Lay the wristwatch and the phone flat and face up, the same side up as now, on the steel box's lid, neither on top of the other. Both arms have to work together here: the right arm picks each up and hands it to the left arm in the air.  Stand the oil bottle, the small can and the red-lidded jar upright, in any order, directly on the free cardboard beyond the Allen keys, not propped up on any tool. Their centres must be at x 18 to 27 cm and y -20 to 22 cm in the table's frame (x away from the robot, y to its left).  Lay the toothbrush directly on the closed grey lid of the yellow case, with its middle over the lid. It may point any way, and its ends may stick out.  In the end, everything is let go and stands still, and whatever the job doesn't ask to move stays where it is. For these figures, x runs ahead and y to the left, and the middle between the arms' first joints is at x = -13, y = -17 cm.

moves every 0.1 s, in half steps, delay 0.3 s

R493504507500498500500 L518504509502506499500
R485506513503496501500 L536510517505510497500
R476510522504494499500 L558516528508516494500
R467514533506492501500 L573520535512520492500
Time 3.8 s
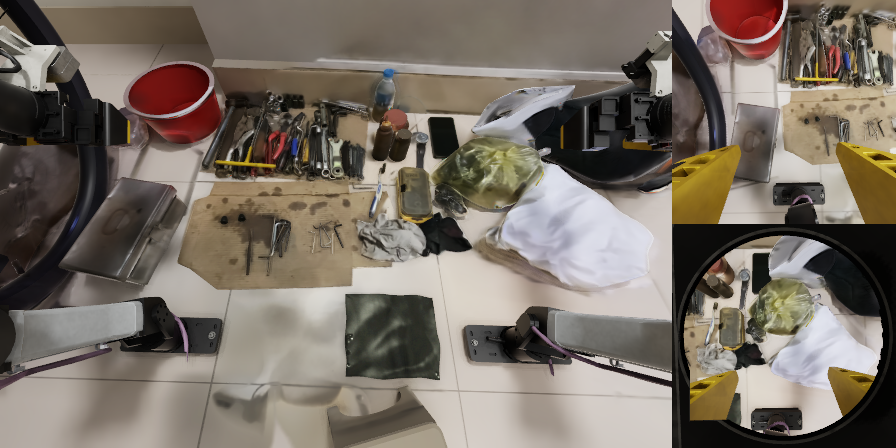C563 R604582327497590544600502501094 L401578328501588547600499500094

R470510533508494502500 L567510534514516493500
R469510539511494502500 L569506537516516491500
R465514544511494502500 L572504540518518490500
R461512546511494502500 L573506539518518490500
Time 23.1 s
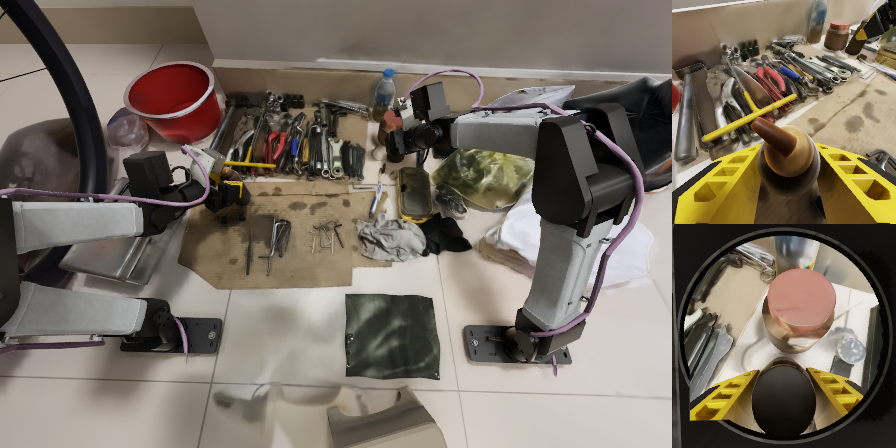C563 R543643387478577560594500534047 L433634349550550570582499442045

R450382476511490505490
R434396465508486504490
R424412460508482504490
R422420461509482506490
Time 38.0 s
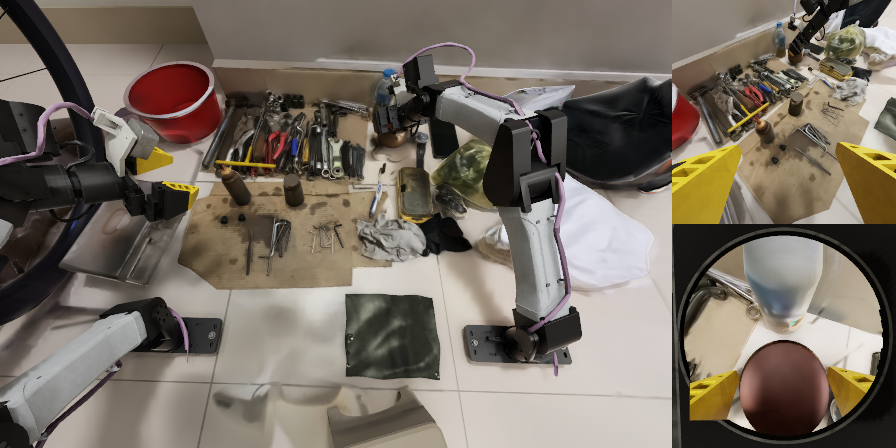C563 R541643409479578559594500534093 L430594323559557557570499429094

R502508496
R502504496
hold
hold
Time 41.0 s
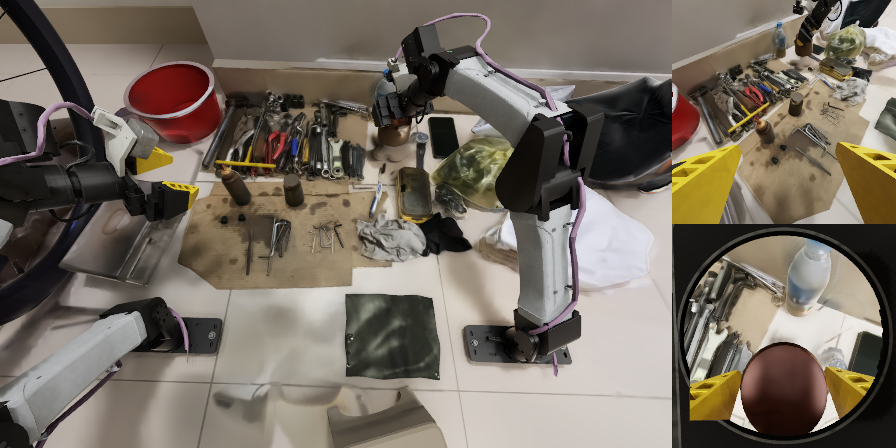C563 R537627394479585549592500539087 L430594323559557557570500429094

R410392455531478517490
R431390475531482517490
R432392476530482518490
R429398471529482517490
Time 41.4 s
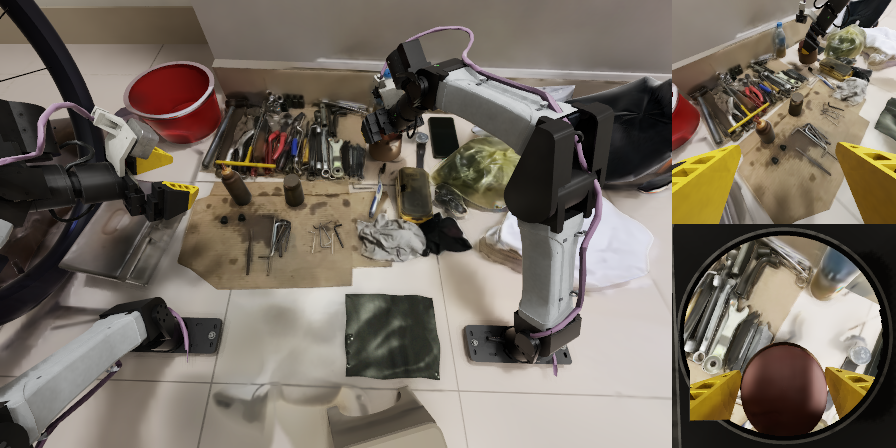C563 R529629383477587544589500546087 L430594323559557557570500429094

R422404457526480516490
R428404467526482516490
R426404464527482518490
R429402464525482519490
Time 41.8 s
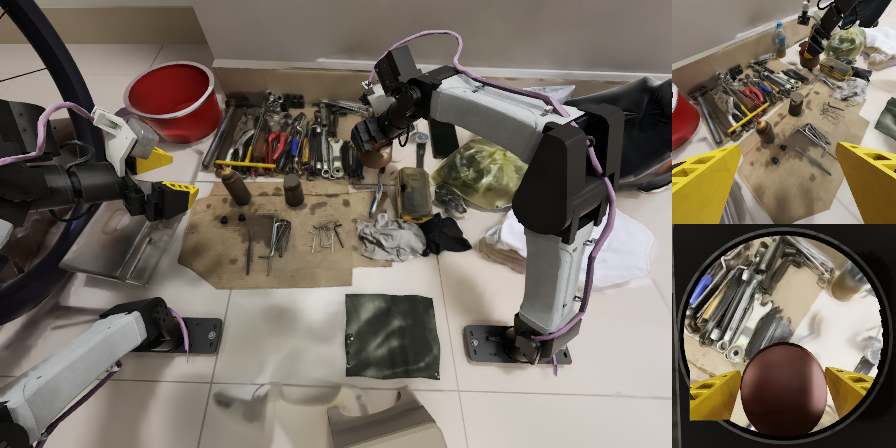C563 R522627376473586543585500553087 L430594323559557557570500429094

R425404455525480519490
R432402469525484519490
R429406464524482520490
R428408462524482520490
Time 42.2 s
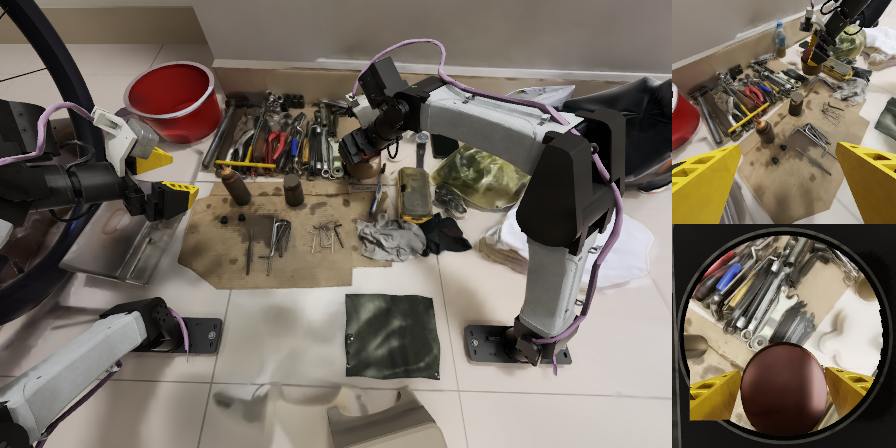C563 R514628367469586541580500560087 L430594323559557557570500429094

R423412451524482520490
R431412463522484521490
R432426465522486521490
R436444471522486521490
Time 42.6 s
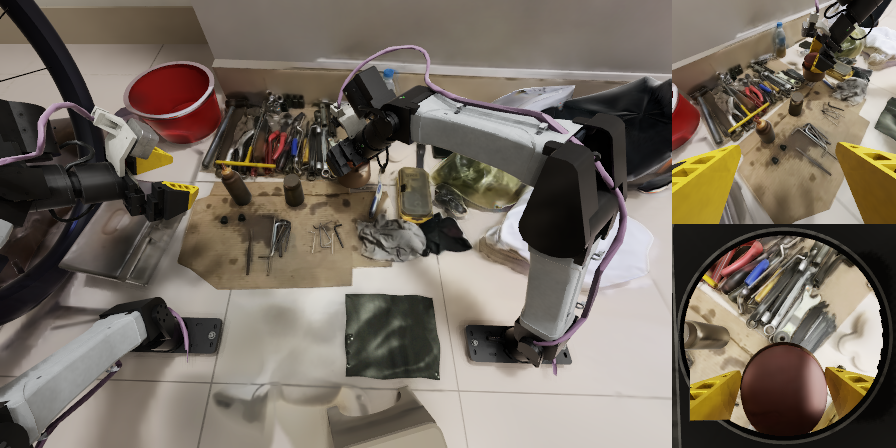C563 R506627359466586539575500566087 L430594323559557557570500429094

R440454473520488522490
R446470486520490522490
R454476500522494524490
R461462515522498524490
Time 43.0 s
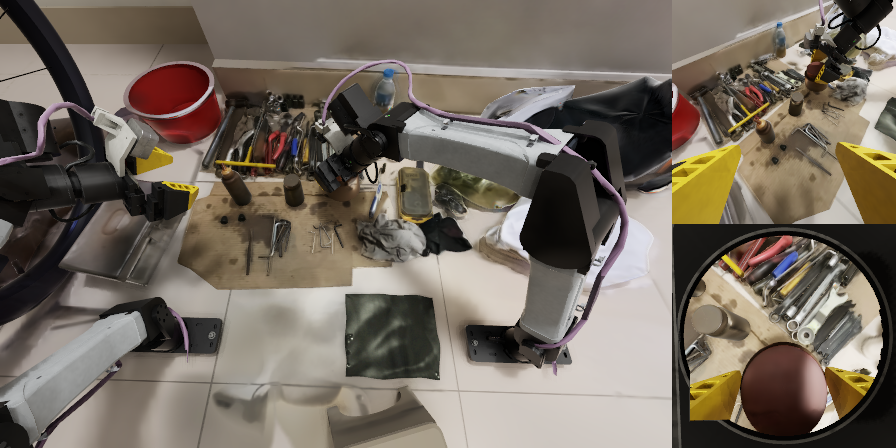C563 R499630351463586536570500572087 L430594323559557557570500429094

R463464521522498524490
R460464523522498524490
R462464522520498522490
R465470519518498519490
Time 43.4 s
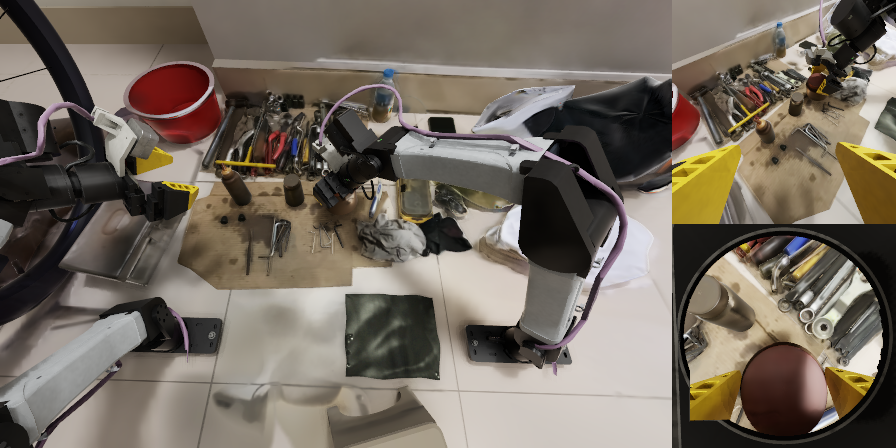C563 R498638347462586534568500574087 L430594323559557557570500429094

R465474519517498517490
R464474518515498519490
R467480516514498517490
R467482516513498515490
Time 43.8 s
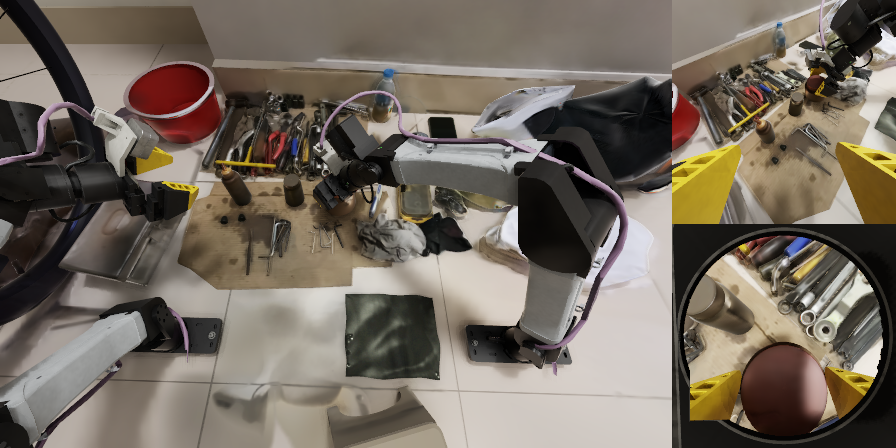C563 R497640348460584537568500574087 L430594323559557557570500429094

R469482514513498515490
R472486512511498512490
R474492511510498510490
R476496507510498510490
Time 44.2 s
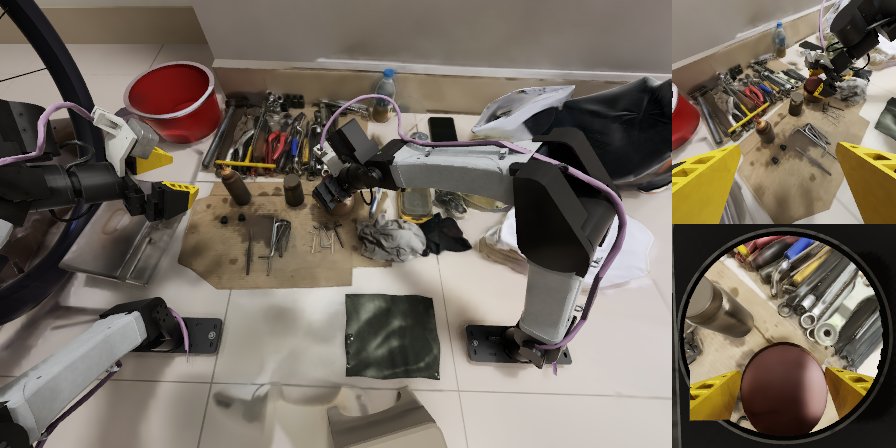C563 R496642348458582538568500574087 L430594323559557557570500429094

R477498506508498509490
R481498504506498508490
R481496501505498507490
R483496500503498505490
